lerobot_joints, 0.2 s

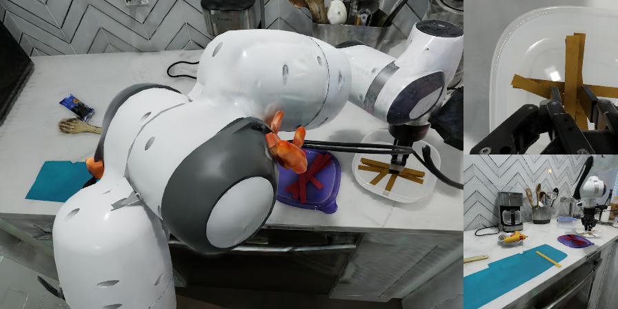R joints -6 23 -31 -105 7 123 -119, 508 -374 24, -8 -8 -99, -98 19 7, 28. Camera 27 -191 702, 53 25 -81, 26 -96 -12
{"j1.pos": -6.4, "j2.pos": 22.5, "j3.pos": -30.9, "j4.pos": -104.8, "j5.pos": 7.5, "j6.pos": 123.3, "j7.pos": -118.7, "grip.pos": 32}

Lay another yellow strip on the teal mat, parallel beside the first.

{"j1.pos": -6.3, "j2.pos": 22.0, "j3.pos": -30.8, "j4.pos": -105.3, "j5.pos": 7.4, "j6.pos": 123.3, "j7.pos": -118.7, "grip.pos": 31}
